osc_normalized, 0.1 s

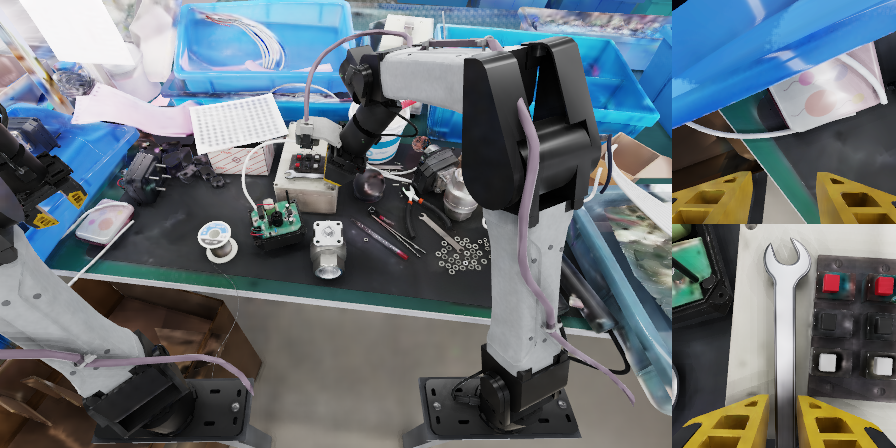R 391 11 85, 1 49 -87, 100 -4 -1, 13. L 282 455 116, 9 6 -99, 79 -62 3, 32. Camera -76 0 566, 59 0 -81, -1 -100 0

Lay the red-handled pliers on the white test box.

[0.001, -0.001, 0.003, 0.000, 0.000, 0.000, 1.00, 0.001, -0.093, -0.005, 0.023, -0.011, 0.036, 0.33]
